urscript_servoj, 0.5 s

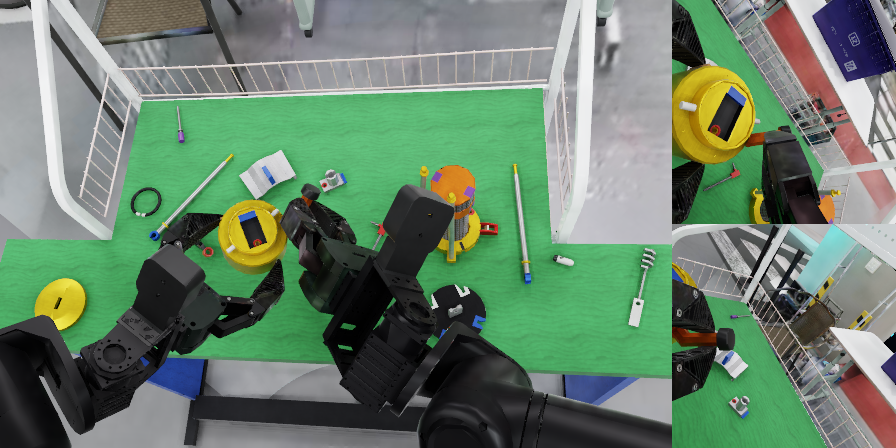R joints -43 -56 85 -133 -104 -25 -42, 460 -20 199, 74 49 -46, 6 -73 -68, 13. L joints -1 26 -33 -148 23 77 21, 432 42 177, 79 -31 -52, -51 -81 -29, 81. Camera 160 -200 874, 38 19 -91, 10 -98 -16
servoj([-0.7513, -0.9845, 1.4797, -2.3128, -1.8134, -0.4378, -0.7250]) # right
rq_move(220) # right
servoj([-0.0224, 0.4558, -0.5725, -2.5811, 0.4047, 1.3498, 0.3686]) # left
rq_move(35) # left

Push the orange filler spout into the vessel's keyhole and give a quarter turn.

servoj([-0.5391, -0.9060, 1.5523, -2.1631, -1.4700, -0.7363, -0.5039]) # right
rq_move(255) # right
servoj([-0.0219, 0.4548, -0.5741, -2.5803, 0.4070, 1.3510, 0.3660]) # left
rq_move(145) # left
